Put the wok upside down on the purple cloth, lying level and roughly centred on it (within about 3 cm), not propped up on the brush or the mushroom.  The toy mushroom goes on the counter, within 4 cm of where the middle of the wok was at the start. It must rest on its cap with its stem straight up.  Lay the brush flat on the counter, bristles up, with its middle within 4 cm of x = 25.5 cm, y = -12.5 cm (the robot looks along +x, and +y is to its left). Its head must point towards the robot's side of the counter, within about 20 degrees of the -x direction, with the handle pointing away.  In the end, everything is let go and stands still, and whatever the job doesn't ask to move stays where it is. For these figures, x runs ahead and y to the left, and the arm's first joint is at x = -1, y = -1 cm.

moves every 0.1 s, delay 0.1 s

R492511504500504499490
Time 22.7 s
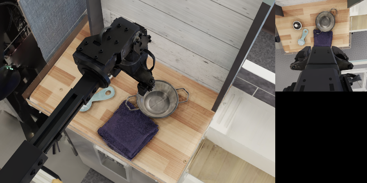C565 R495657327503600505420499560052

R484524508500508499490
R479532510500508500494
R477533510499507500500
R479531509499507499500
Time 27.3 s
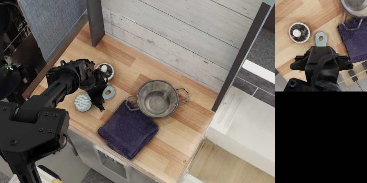C565 R474710342513599508453499588023

R500499500500500500486
R500499500500500500492
R500499501500500500492
R501490500500500500492
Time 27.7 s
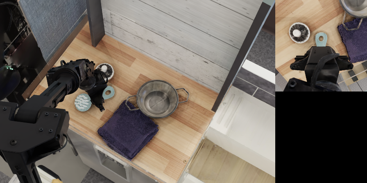C565 R474710342513599508453499588022

R502480499
R509469495
R514461492502501500487
R511473496502502500492
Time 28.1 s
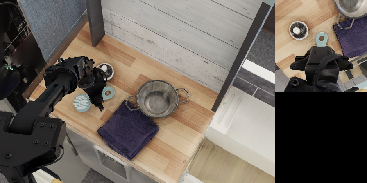C565 R476701339513599505452502587020

R506488500502502500492
R501497501501501501492
hold
R501498500
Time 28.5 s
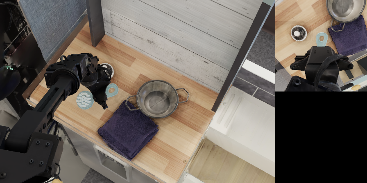C565 R477699339513599507453500588020

R501498501
hold
hold
hold
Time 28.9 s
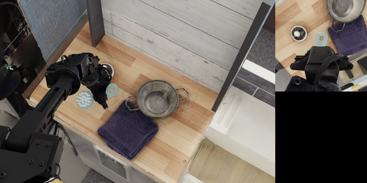C565 R477698339513599507453500588020

hold
R513497492500495500490
R525494484500491500490
R525493485501495500490
R525498483501496500490
R527500481500492500490
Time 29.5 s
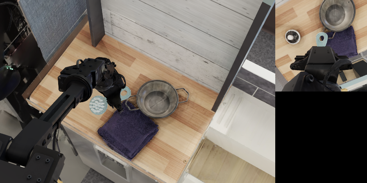C565 R486696334512599508442500581020

R533500478500492500490
R524500485501496500490
R523502485501496500490
R527504482501492500490
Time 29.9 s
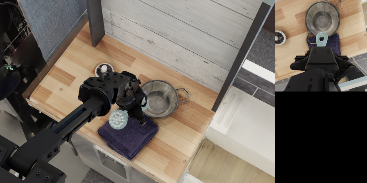C565 R496696327511599509432501573020

R533505478501492500490
R524504484501496500490
R522509484500497500490
R525512483500492500490
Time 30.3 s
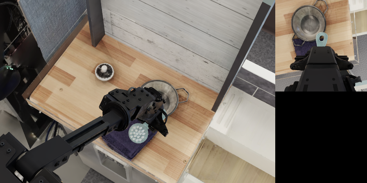C565 R506696320512599512424501565020

R529514480499493501490
R522512484499497501490
R515515488499498500490
R512516493
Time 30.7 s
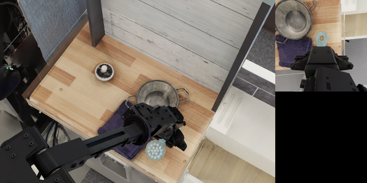C565 R514701313510599511418502557020

R510517493500499501490
R508515494
R507512495500499501490
R505510497
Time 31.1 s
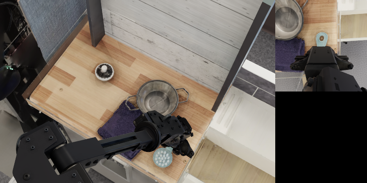C565 R517706311508599512417501555020

R505509498
R505509497
R505509497500499500490
R504509497
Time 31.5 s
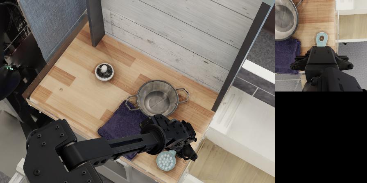C565 R519708310508599512416500554020

R503506498
R501504499499500500514
R500503500499500500511
R501502500500500499507
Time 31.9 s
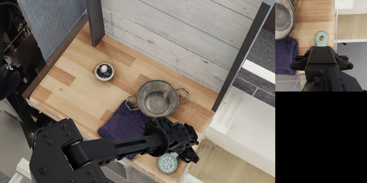C565 R520709309508599512416500554030

R500502500
R500503500
R499503500
hold
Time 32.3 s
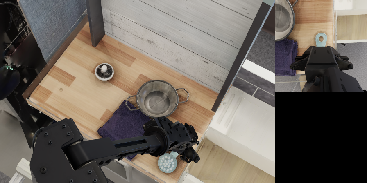C565 R520709310509599512416501554030

hold
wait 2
R496491502503505495500
R492481504507509491500
R486478508509510488500
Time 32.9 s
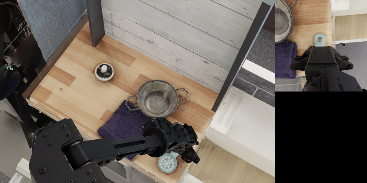C565 R520708310515598515421503561030

R482479513509510486500
R477484514508509486522
R477486516509508487522
R477488516508506488513
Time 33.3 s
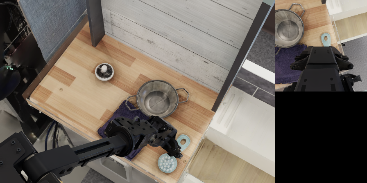C565 R513702314537591520436509576050

R483492512505502492500
R482493513506503491500
R479493514508508489500
R474493517508508487500
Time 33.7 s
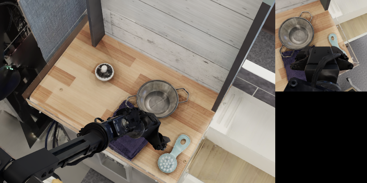C565 R507699319550584524446509584051

R473494519509508485500
R472495519508506486500
R473499517506507487500
R474501517506507488500
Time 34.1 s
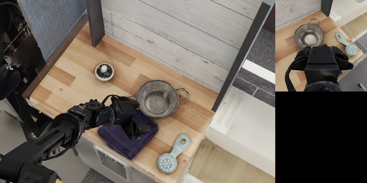C565 R498697325569569522463507593051

R483502512503503493500
R486502512503503494500
R488501511505506492500
R486502512505505493500
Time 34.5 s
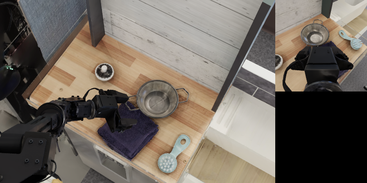C565 R493698330577560520471505595051

R489502508503503495500
R494503506502503496500
R497504505503504496500
R498505505503505495500
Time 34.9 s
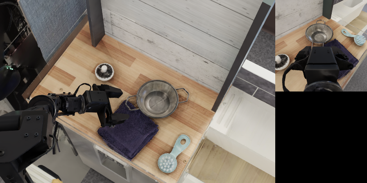C565 R490699333582555518476503597051

R498505505503504495500
R497506506503503496500
R497505506502504496500
R498502504501502497500
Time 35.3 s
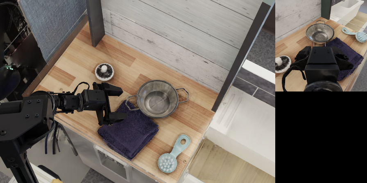C565 R490701335586549515482501598051

hold
hold
hold
hold
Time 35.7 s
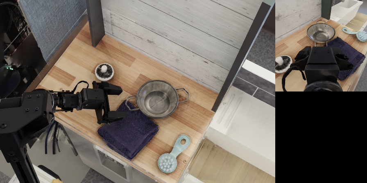C565 R490702335586549515482501598051

hold
hold
R507503502
R515506503501500499500
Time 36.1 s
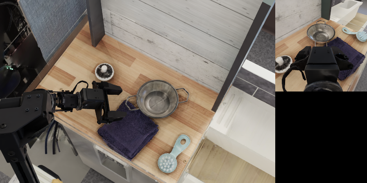C565 R490702335586548515482501598051

R517507503
R519508501
R514506501
R510505501
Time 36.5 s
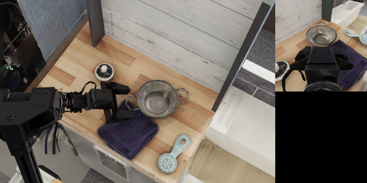C565 R495704336587546516482501598051

R506503501500501501494
R503502500500500501494
R502502500500500501488
R502501500500500501488
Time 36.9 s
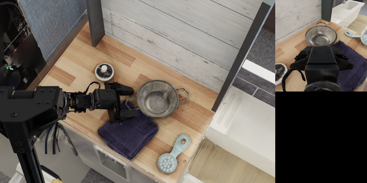C565 R496704336587546516482500598043

R502501499500500500488
R502501500500500500488
R502501499500501501488
R501501499500500500494
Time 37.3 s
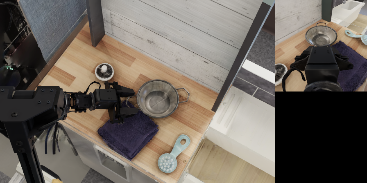C565 R496704336587546516482500598036

R501501499500500500494
R500489499500500499494
R500477498500500498504
R499464491503500492500
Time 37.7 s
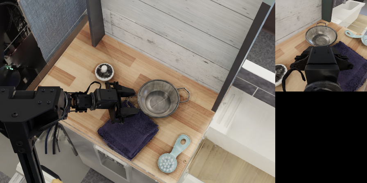C565 R497702337587546516482501598036

R498456485505500486500
R498470488503500489500
R496487498502499496500
R497495500
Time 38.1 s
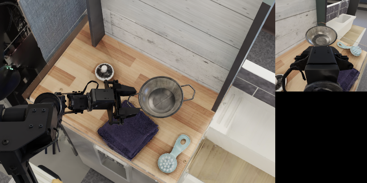C565 R497692332592536515484499599036

R498495500
R498495500
R498496500
R499497500
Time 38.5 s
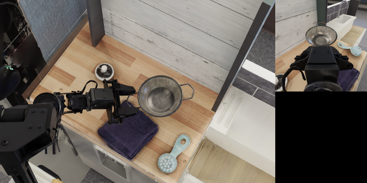C565 R497692332592535516484499599036

hold
hold
hold
hold
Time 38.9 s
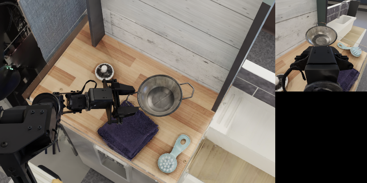C565 R497691332592535516484499599036

hold
R498498498493503500506
R496495496486507500500
R495493496485509500500
R494492499486508500500
R494493498485508500500
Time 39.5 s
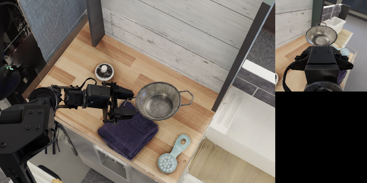C565 R495689329593536497494523597036

R494494498485508500500
R494495498484508500500
R494497497483508500500
R494497497484508500500
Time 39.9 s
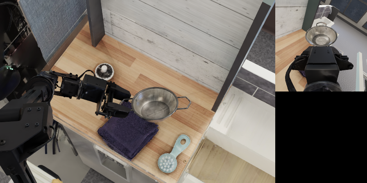C565 R493685327592533478505545589036

R494498497484509500500
R494498497483509500500
R494499496483508500500
R497501498470499508500
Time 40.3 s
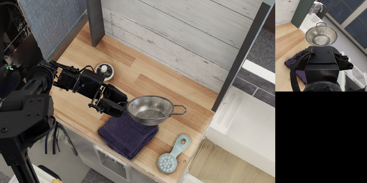C565 R491683325588527460515565575036

R499502501457490517500
R500503501454488520500
R500503501455488521500
R500503502454488521500
